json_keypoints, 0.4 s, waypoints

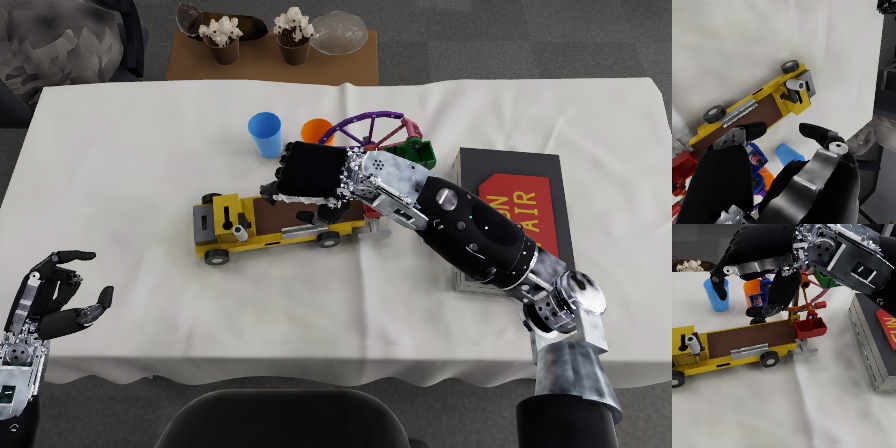R 392 42 214, 12 52 -85, 22 82 53, 33, tips 28 12 145, 17 68 142, 2 26 75, -14 30 76, -32 34 79. L 314 306 171, 45 -89 12, 79 46 40, 43, tips -16 16 142, -6 82 138, 6 33 70, 22 35 69, 39 39 69. Camera 112 -23 772, 42 0 -91, -1 -100 0
{"right": {"points": [377.8, -19.8, 315.7, 386.4, 20.2, 199.8, 398.2, 63.8, 228.0], "thumb": [28.1, 12.4, 144.8], "index": [16.5, 68.2, 141.7], "middle": [1.8, 26.4, 74.7], "ring": [-14.4, 29.6, 76.1], "little": [-31.7, 33.7, 78.9]}, "left": {"points": [260.4, 412.2, 156.0, 339.2, 320.3, 183.2, 289.1, 291.5, 157.9], "thumb": [-15.7, 16.3, 141.8], "index": [-5.6, 81.9, 137.7], "middle": [5.7, 33.1, 69.6], "ring": [22.1, 34.6, 68.6], "little": [38.7, 38.7, 69.4]}}

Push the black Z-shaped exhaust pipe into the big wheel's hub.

{"right": {"points": [388.9, 88.8, 292.3, 412.7, 83.4, 172.1, 412.8, 133.7, 180.6]}, "left": {"points": [260.1, 412.1, 156.0, 341.9, 321.9, 184.6, 285.9, 289.7, 156.4], "thumb": [-15.7, 16.5, 141.8], "index": [-5.6, 81.7, 137.6]}}
